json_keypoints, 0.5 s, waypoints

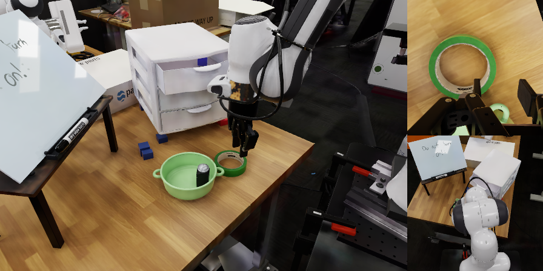R 436 65 98, 0 0 -100, -76 65 0, 45. Camera 189 676 599, 42 -70 -57, -86 -51 0
{"arm": {"points": [436.9, 65.5, 218.2, 460.9, 44.0, 98.1, 411.7, 86.0, 98.2]}}

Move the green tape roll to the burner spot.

{"arm": {"points": [439.1, 67.0, 141.2, 464.3, 48.7, 21.0, 412.0, 85.5, 21.4]}}
